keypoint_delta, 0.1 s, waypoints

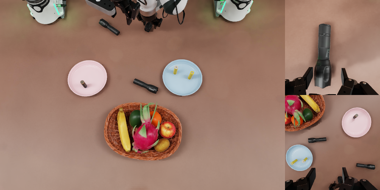R -81 616 491, 0 100 1, -87 -1 50, 57. L 25 1016 759, 9 97 21, 93 -1 -36, 60. Camera 1050, -2 94 33, 100 2 0

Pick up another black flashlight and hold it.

R500500500504499496496499501 L492518500504501498496500502
